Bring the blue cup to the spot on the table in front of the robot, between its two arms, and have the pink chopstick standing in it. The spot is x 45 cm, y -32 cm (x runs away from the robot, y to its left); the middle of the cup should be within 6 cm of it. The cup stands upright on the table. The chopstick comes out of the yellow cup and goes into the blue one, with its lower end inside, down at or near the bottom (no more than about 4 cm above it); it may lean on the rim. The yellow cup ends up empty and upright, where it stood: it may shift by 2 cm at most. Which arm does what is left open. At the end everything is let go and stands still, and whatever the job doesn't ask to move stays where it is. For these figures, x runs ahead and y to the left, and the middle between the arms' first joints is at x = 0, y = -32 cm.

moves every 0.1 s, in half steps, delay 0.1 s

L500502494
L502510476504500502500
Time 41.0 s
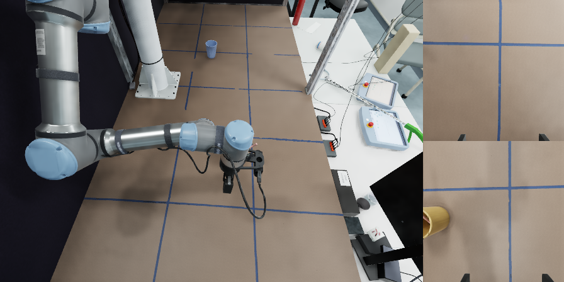C556 R510691335493600502492502400089 L536690735493600493493493400089

L503522448508502502500
L504536414512504502500
L502550378516504502500
L495562340518506502500
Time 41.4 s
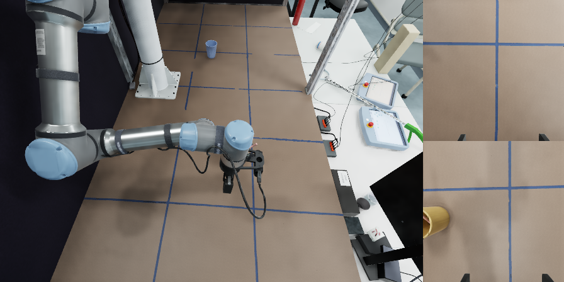C556 R510691335493600502492502400089 L536692730493600496493495400089

L486572306518506500500
L471580275516506496500
L455582249514506494500
L458564299508504494500
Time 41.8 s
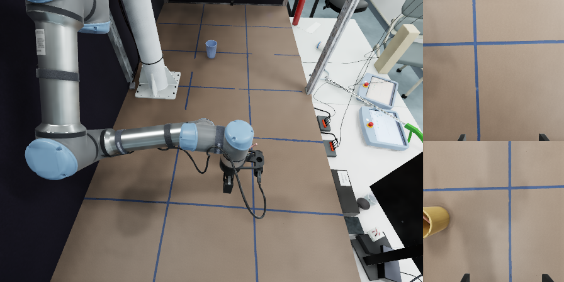C556 R510691335493600502492502400089 L535700708492600504490503400089

L442562285504504492500
L423558273498502490500
L399556248494500490500
L414542298494500492500
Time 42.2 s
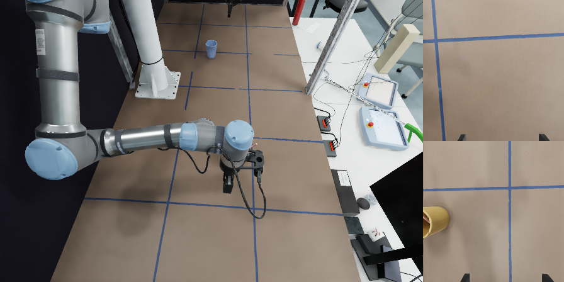C556 R510691335493600502492502400089 L528709682496600506489506401089

L398534292488498492500
L384526294484496494500
L370520289480496496500
L360512293478494498500
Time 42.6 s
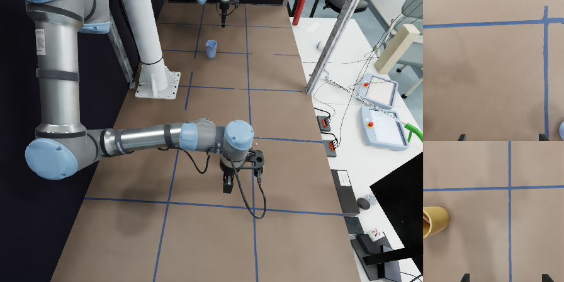C556 R510691335493600502492502400089 L517713656499600502490502401089

L364504313478494500500
L381496346480494500500
L410494388484494502500
L441494429490496500500
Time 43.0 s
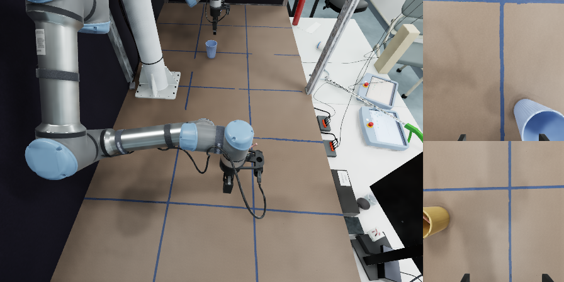C556 R510691335493600502492502400089 L499714631500600492492492401089

L465496459494498500500
L482498478
L490498490
L496498496
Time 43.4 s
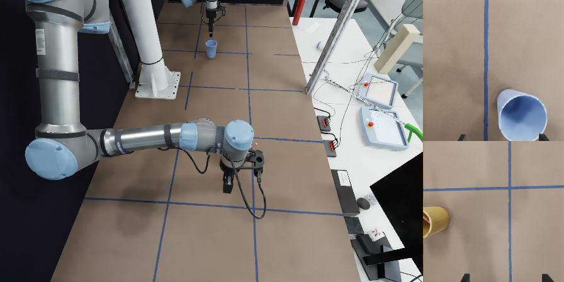C556 R510691335493600502492502400089 L495714626499599490493490401089

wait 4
R508500512
R531502543498502498500
R562504591494504498500
R591508646492506494500
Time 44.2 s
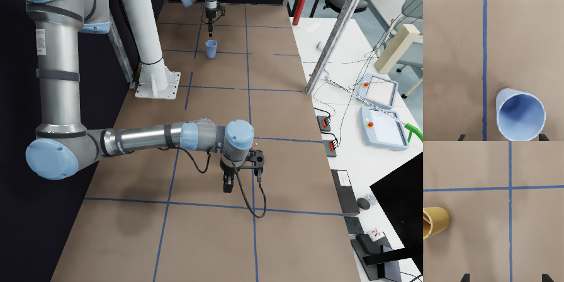C556 R511691337493600502491502400089 L495714626500599490493490401089

R610512698492510492500
R615516736494512490500
R588512694498508492500
R576514701500508490500
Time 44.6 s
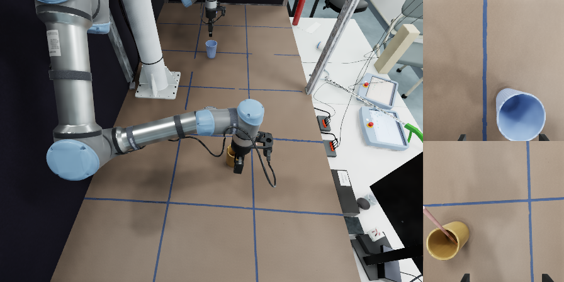C556 R524692361496600499487498401089 L495714626500599490493490401089

R560512685502508492500
R545510657502506492500
R532506615502504494500
R519504574
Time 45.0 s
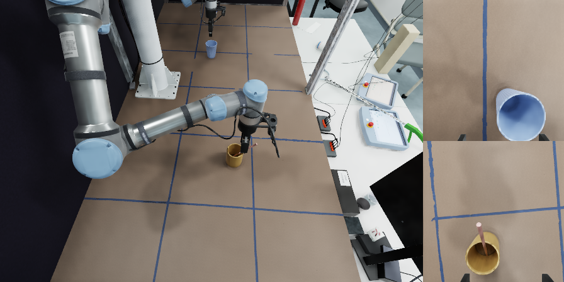C556 R531694379499600499484499401089 L495714626500599490493490401089

R511502542
R504500522
R502498512
R502498506
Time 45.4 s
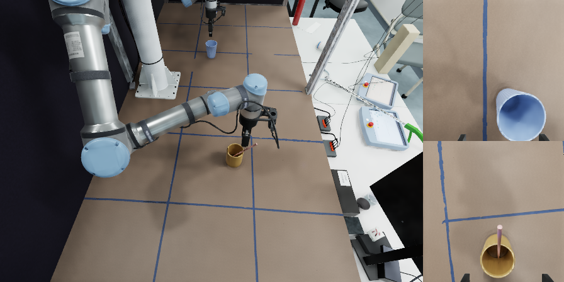C556 R532694385500600500483500401089 L495714626500599490493490401089

R502498504
hold
hold
hold
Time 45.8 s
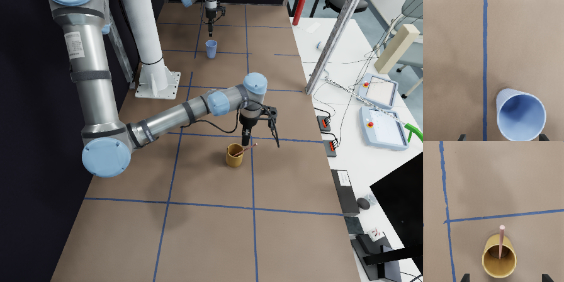C556 R533694386500600500483500401089 L495714626500599490493490401089

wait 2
R508508498500500500491 L502510498500500500491
R518514496500500500491 L502518496500500500491
R528520495500500500491 L504526494500500500491
R536526493 L506530492
R538528493500502502495 L506532492
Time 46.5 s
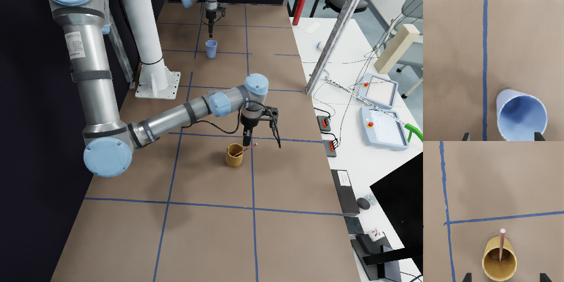C556 R534695386500600500484500401082 L495715626500599490493490401080

R540530493 L508534492
R534524493 L506528492
R526530495500500500491 L504530494500500500491
R520534498500500500491 L502530494498500500491
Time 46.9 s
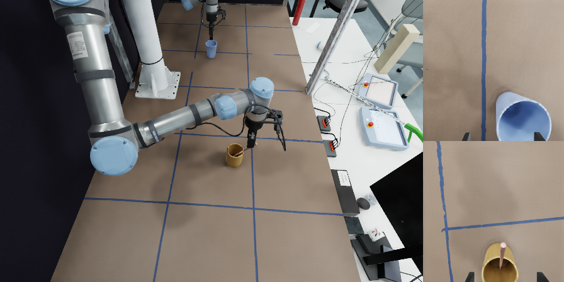C556 R539698385500600500483500401079 L496719625500599490493490401080

R514542498500500500491 L502534494498500500491
R512546498 L500536494
R512548498500500500495 L500536494
R512550498 L500538494
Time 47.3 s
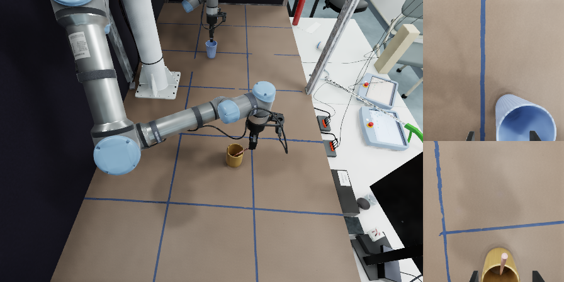C556 R541703385500600500483500401070 L496724624499599489493489401071

R508540498 L500530496
R506534498500500500491 L500524496500500500491
R502528498500500500491 L500520496500500500491
R502520498500500500460 L500514498500500500460
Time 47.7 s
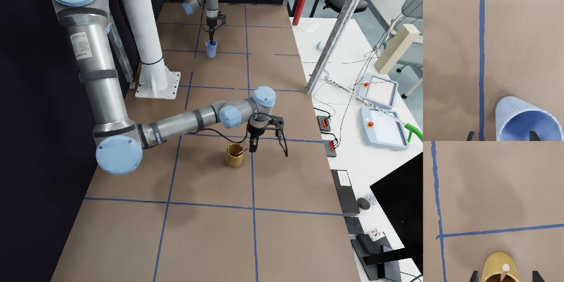C556 R542707385500600500484500401070 L496727624499599489493489401071

R500514498500500502460 L500510498500500500460
R500510498500502502460 L500506498500500500460
R500506498500502502460 L500502498500500500460
R500504500500502500460 L498502498500500500460
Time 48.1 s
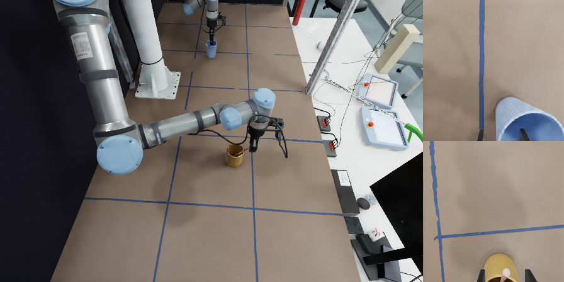C556 R542709385500600500484500401046 L497728624499599489493489401040

R498504500500500500463 L498500498500500500468
R498502500500500500472 L498500500500500500477
R498502498500500500476 L500500500500500500479
R498502498498500500482 L500500500500500500492
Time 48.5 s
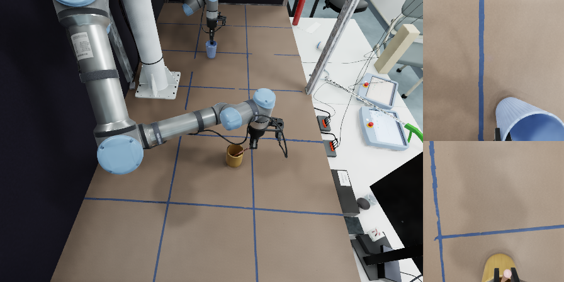C556 R542709385500600500483500401013 L496728624499599489493489401007

R498502498498500500493 L500500500500500500494
R498502498498500500493 L500500500500500500494
R498500498500500500493 L500500500500500500494
hold
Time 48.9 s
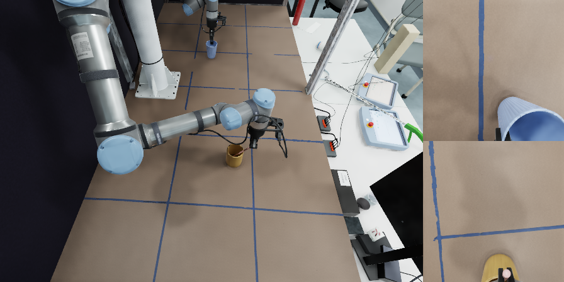C556 R542710385500600499483500401007 L496728623499599489493489401006

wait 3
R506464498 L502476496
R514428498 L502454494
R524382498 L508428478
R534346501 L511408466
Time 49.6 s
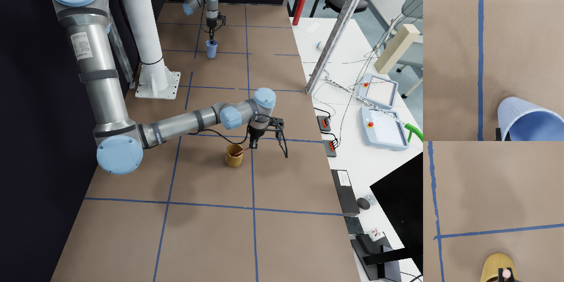C556 R543707384500600499483499401007 L496726623499599489493489401006

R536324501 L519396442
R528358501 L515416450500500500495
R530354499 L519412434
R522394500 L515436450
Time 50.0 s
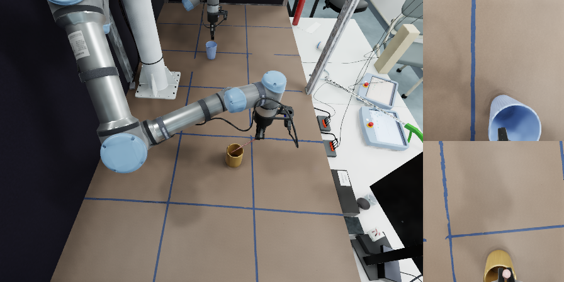C556 R547687384500600500483499401007 L498714617499599490493490401001

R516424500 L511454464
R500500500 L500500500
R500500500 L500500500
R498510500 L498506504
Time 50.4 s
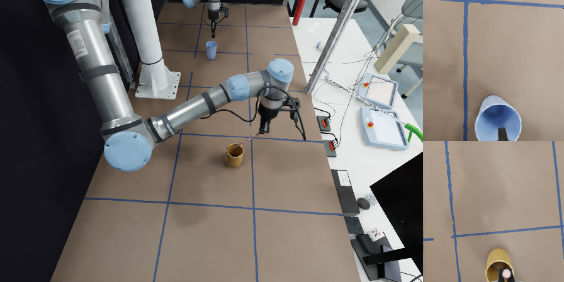C556 R548680384500600500483500401007 L499710613499599489493489401001

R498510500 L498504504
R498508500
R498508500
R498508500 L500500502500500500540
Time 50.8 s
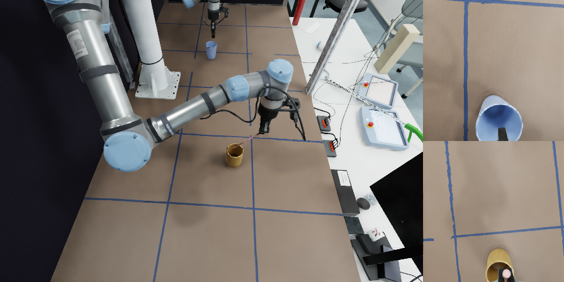C556 R548680384500600500483500401007 L499710613499599489493489401001

R498508500 L500500500500500500540
R498508500 L500500500500500500540
R498506500 L500500500500500500540
R498504500 L500500500500500500540
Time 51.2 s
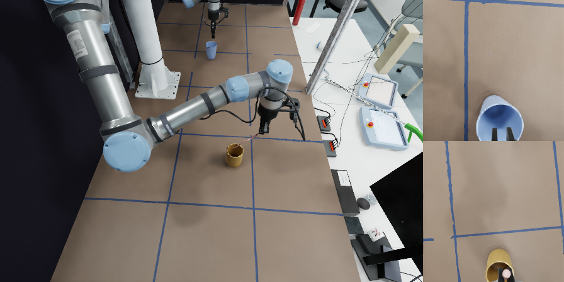C556 R548681384500600500483500401007 L499711614499599489493489401022

L500500500500500500533
L500500500500500500521
L500500500500500500521
L500500500500500500508
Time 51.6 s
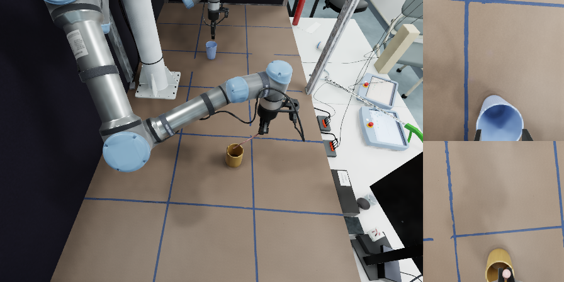C556 R548681384500600500483500401007 L499711614499599489493489401058

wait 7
L498510506
L494518514
L492528520
L491534526
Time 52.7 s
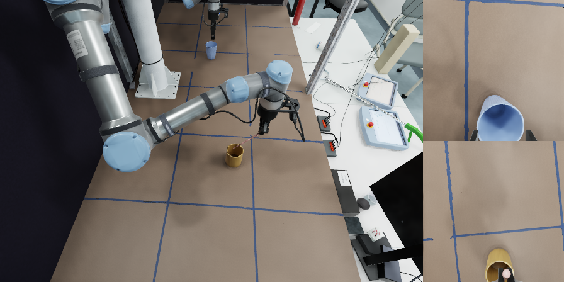C556 R548681384500600500483500401007 L499711614499599489493489401062

L489536528
L489538530
L491534528
L492538522
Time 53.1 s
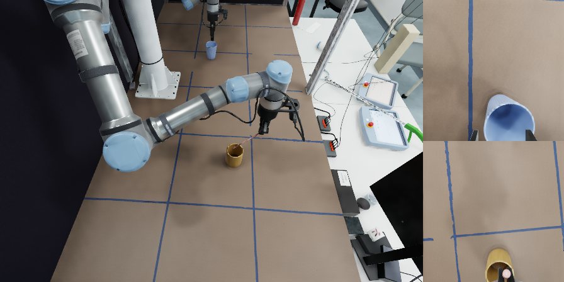C556 R548681384500600500483500401007 L498715617499599489493489401062

L494542516
L494546510
L496548508
L496550506
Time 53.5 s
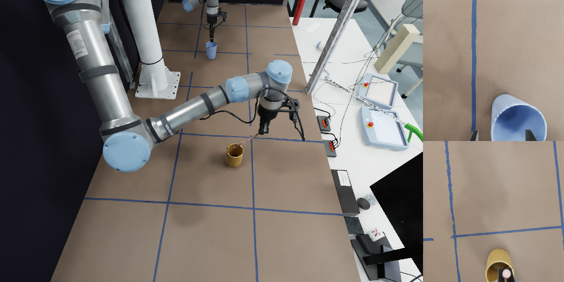C556 R548681384500600500483500401007 L497721619499599489493489401062

L496550506
L496544506
L498538504
L498532502
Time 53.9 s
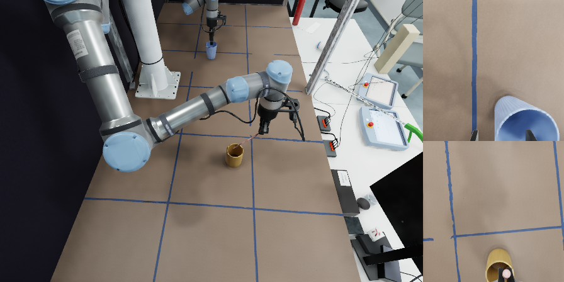C556 R548681384500600500483500401007 L496726620499599489493489401062

L498524500502500500460
L500516500500500500460
L500508498500500500460
L500504498
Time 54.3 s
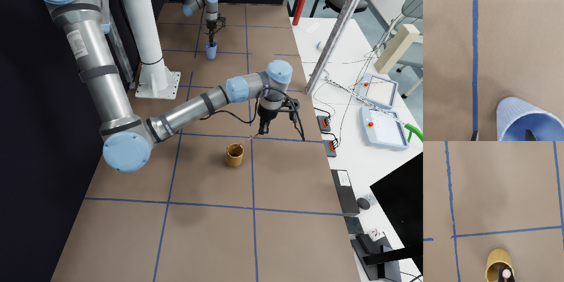C556 R548681384500600500483500401007 L496729620499599490493490401047

L500502498500500500460
L500502498500500500468
L500500498500500500479
L500500498500500500479
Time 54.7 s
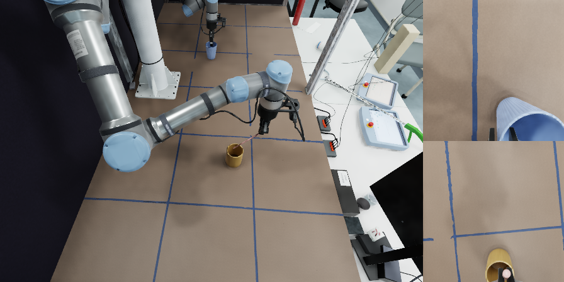C556 R548681384500600500483500401007 L496729620499599490493490401015

L500500500500500500492
L500500500500500500495
L500500500500500500495
L500500500500500500495
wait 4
L504464490
L508430480
L515396450
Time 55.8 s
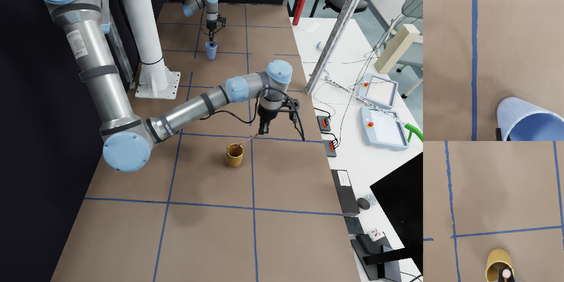C556 R548681384500600500483500401007 L496728620499599490493490401006

L524372423
L521396432
L517426450
L509456470
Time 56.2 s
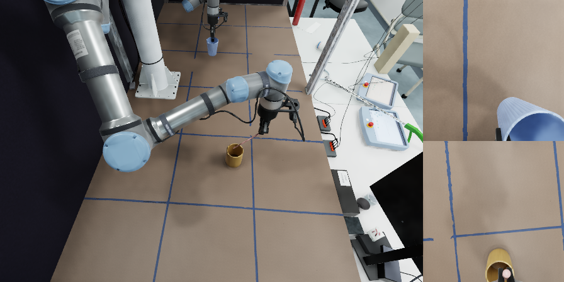C556 R548681384500600500483500401007 L498715612499599490493490401006

L506476486
L504488494
L502492496
L502496498
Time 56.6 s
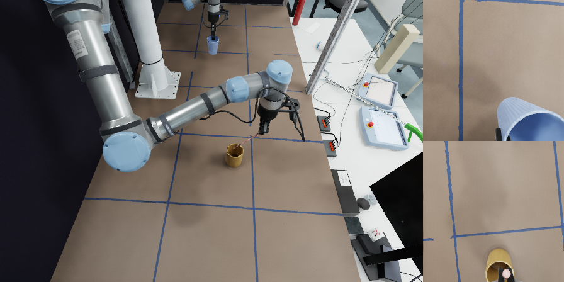C556 R548681384500600500483500401007 L499712610499599490493490401006

hold
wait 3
L504506492
L517522466
L539542425
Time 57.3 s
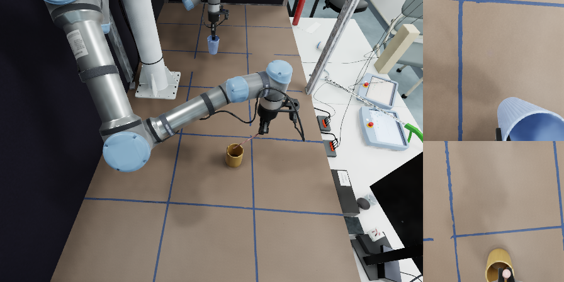C556 R548681384500600500483500401007 L500712609499599490493490401006

L560562375
L576574322
L588578274
L568558313
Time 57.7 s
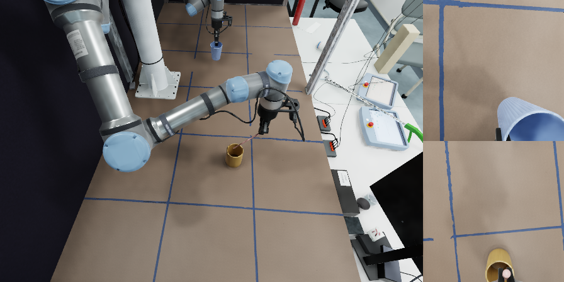C556 R548681384500600500483500401007 L506718597500599489493489401006

L568548287
L563534269
L561522249
L544514297
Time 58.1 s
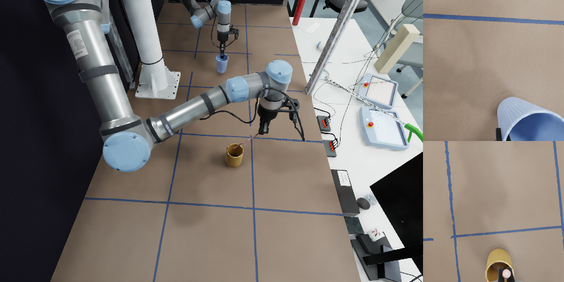C556 R548681384500600500483500401007 L516725567500599489493489401006

L536502305
L527494329
L519492362
L512492402
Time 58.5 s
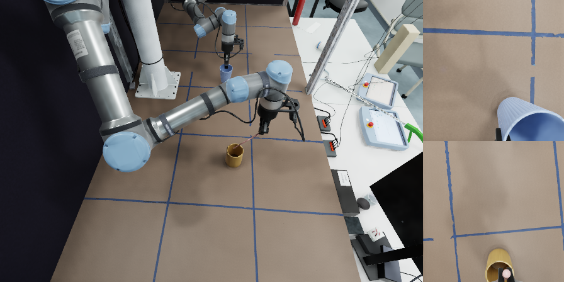C556 R548681384500600500483500401007 L520725547499599489493489401006

L505494440
L501498468
L498500484
L498502492
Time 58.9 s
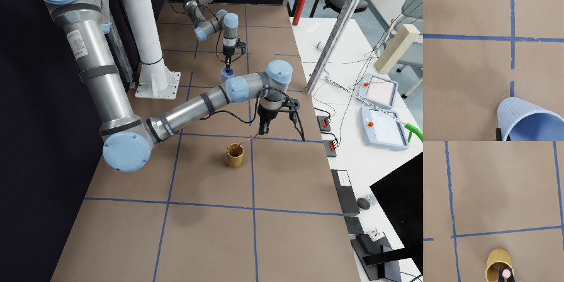C556 R548681384500600500483500401007 L522724538499599489493489401006

L498502496
L498502498
hold
hold
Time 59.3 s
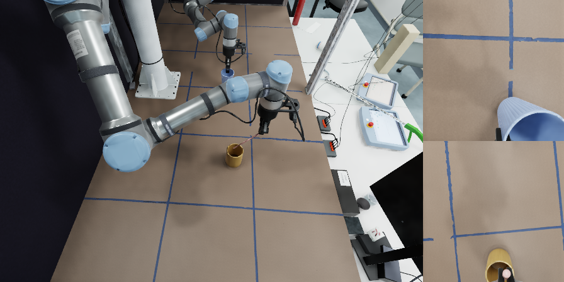C556 R548681384500600500483500401007 L521724537499599490493490401006

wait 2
L500512500
L500524500
L500528500
L500526500
L500522502
L500516502
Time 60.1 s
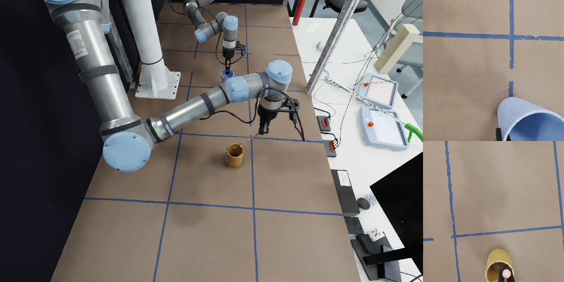C556 R548681384500600500483500401007 L521727536499599490493490401006

L500512502
L500508502500500500526
L500506502500500500526
L500504502500500500526
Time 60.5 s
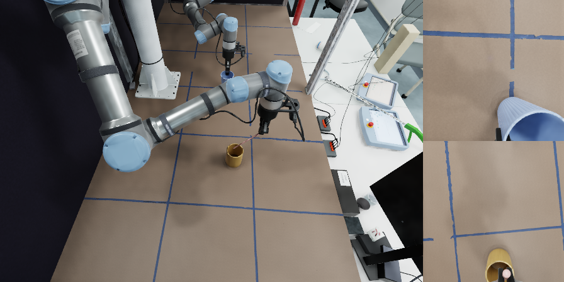C556 R548681384500600500483500401007 L521729536499599490493490401006

L500504502500500500526
L500502504500500500513
L500502502
hold
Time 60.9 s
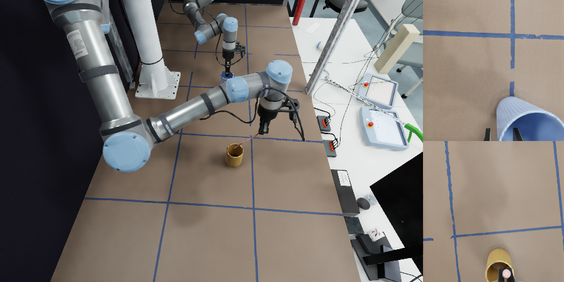C556 R548681384500600500483500401007 L521729537499599490493490401032

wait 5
L500466504
L500434508
L491394528500500500505
L483366548500500500505
L462362579500500500520
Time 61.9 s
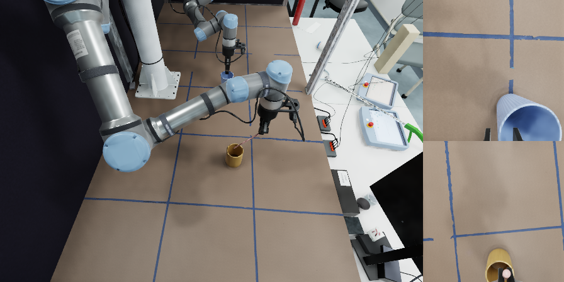C556 R548681384500600500483500401007 L520723538499599490493490401032

L444366603500500500520
L452402587500500500529
L444408597500500500528
L438410605500500500516
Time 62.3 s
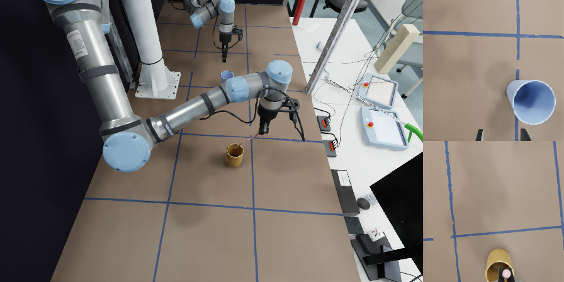C556 R548681384500600500483500401007 L515708548499599490493490401051

L428404619500500500528
L423396630500500500516
L438418603500500500523
L436416605500500500523
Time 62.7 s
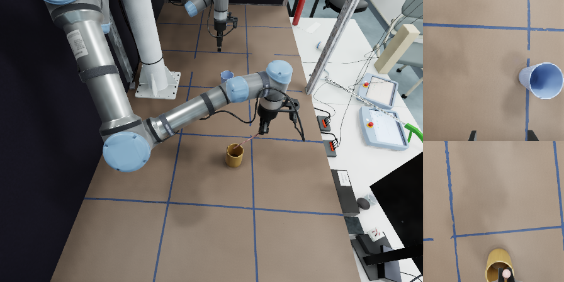C556 R548681384500600500483500401007 L507697561499599490493490401072

L434414609500500500510
L428406621500500500509
L423398632
L438418603
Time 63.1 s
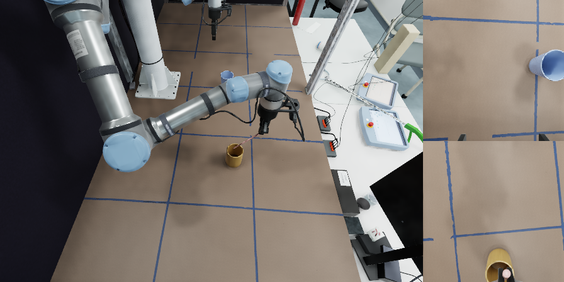C556 R548681384500600500483500401007 L499687574499599490493490401088

L436416605
L434414607
L448432585
L463450563
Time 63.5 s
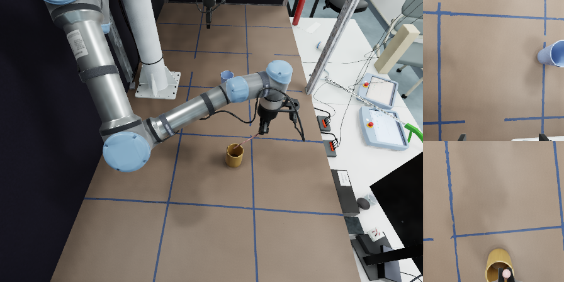C556 R548681384500600500483500401007 L490675589499599490493490401088

L479470536
L490484518
L496492510
L498494504
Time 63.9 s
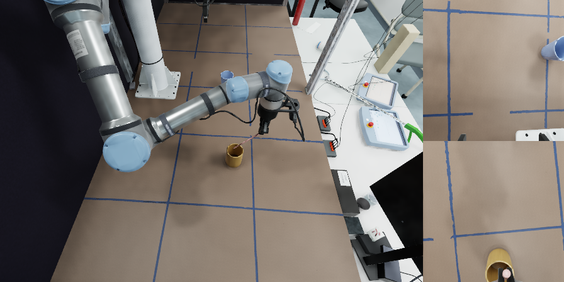C556 R548681384500600500483500401007 L488672593499599490493490401088

L500496502
hold
hold
hold
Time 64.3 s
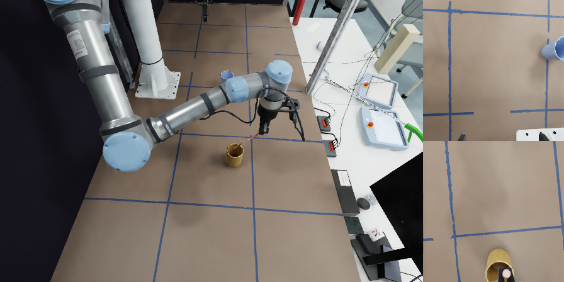C556 R548681384500600500483500401007 L487671593499599490493490401088

hold
R508502520498500500493
R527508573494500500493
R549514657490498500493
R567520759484498496493
R557518731488498496493
R552518811486496492493
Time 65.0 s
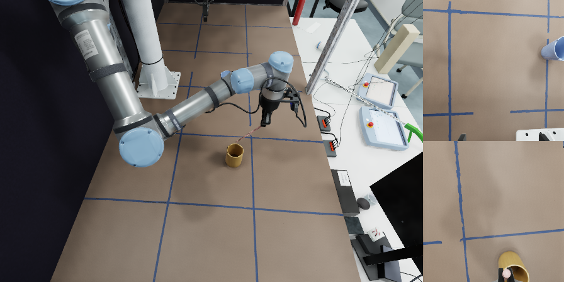C556 R553683399500600496484496401007 L488671593499599490493490401088

R533512741490498494493
R519510826492498490493
R507506756494498492493
R485500842498498486493
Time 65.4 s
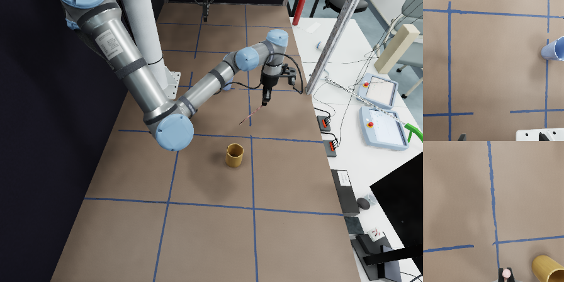C556 R558685432503600491485492402007 L488671593499599490493490401088

R481498766500498490493
R482496700500500492493
R455486761504500490493
R460486703502500492493
